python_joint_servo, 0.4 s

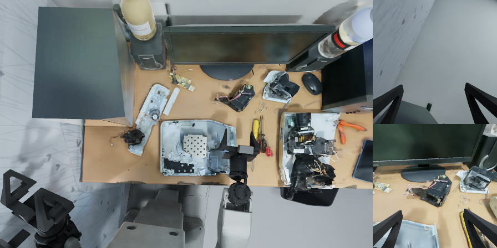R joints 31 -4 -3 126 -4 -25 1, 446 -243 146, 94 2 -35, 2 -100 0, 89. L joints -49 -8 0 -157 22 -21 10, 281 231 523, 75 9 65, -17 -93 32, 90. Camera 411 -58 957, 5 1 -100, 13 -99 0
right.servo_j([0.547, -0.070, -0.046, 2.199, -0.074, -0.442, 0.020])
right.gripper.move(0.089)
left.servo_j([-0.857, -0.132, -0.009, -2.733, 0.377, -0.371, 0.180])
left.gripper.move(0.090)

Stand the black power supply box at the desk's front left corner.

right.servo_j([0.548, -0.069, -0.043, 2.195, -0.072, -0.437, 0.018])
left.servo_j([-0.871, -0.129, -0.032, -2.779, 0.381, -0.446, 0.189])
left.gripper.move(0.089)
